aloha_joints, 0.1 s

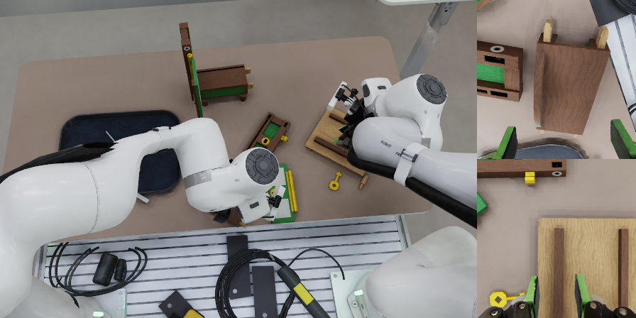R joints 25 -36 -22 -164 7 146 -53, 386 -330 97, 22 30 -93, 81 -59 0, 38. L joints -33 0 -34 -128 21 119 34, 250 -7 82, 22 24 -95, -91 39 -11, 85. Camera -163 -29 1156, 43 -2 -90, -8 -100 -1
[-0.585, 0.003, -0.586, -2.237, 0.368, 2.070, 0.587, 1.00, 0.430, -0.626, -0.380, -2.863, 0.121, 2.541, -0.930, 0.45]

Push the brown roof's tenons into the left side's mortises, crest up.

[-0.593, 0.034, -0.593, -2.203, 0.378, 2.035, 0.620, 1.00, 0.430, -0.626, -0.380, -2.863, 0.121, 2.541, -0.930, 0.45]
